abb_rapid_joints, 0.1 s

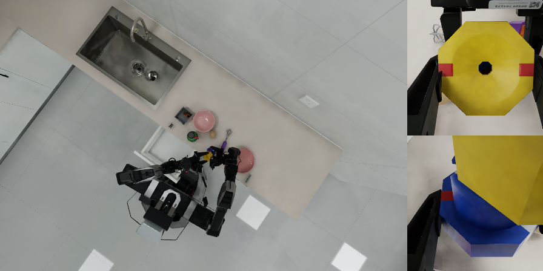R joints 18 141 -104 31 49 -107, 433 -83 63, 4 80 -60, 73 39 57, 58. L joints -50 127 -69 -38 3 38, 389 -73 131, 66 -66 -36, -71 -41 -57, 52. Camera 422 -28 1478, 5 3 -100, 49 -87 0
T_ROB_R: MoveAbsJ [17.8,140.7,-103.8,31.5,49.1,-106.7], vmax, fine, tool0;
T_ROB_R: g_MoveTo 58.1;
T_ROB_L: MoveAbsJ [-49.9,126.7,-69.0,-37.8,3.3,38.1], vmax, fine, tool0;
T_ROB_L: g_MoveTo 51.9;

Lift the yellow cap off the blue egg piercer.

T_ROB_R: MoveAbsJ [17.4,140.7,-104.1,31.3,49.1,-106.9], vmax, fine, tool0;
T_ROB_R: g_MoveTo 17.4;
T_ROB_L: MoveAbsJ [-50.6,124.0,-67.1,-35.5,3.7,38.3], vmax, fine, tool0;
T_ROB_L: g_MoveTo 10.6;
